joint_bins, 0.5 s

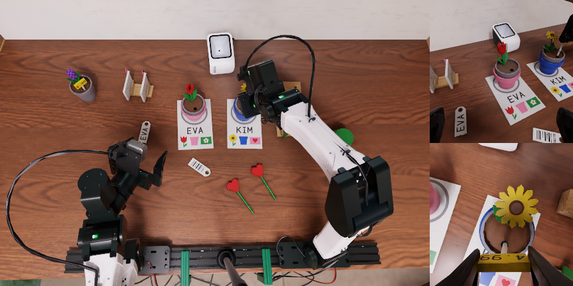R joints 22 106 81 -33 3 3, 436 -82 149, 50 15 -85, 33 -95 2, 38. L joints 6 33 20 -9 30 11, 266 194 217, 86 -39 -33, -42 -91 -1, 91. Camera 32 51 926, 33 -3 -94, -2 -100 3

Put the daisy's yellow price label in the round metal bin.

114 100 143 84 120 116 0 128 128 128 128 128 128 255
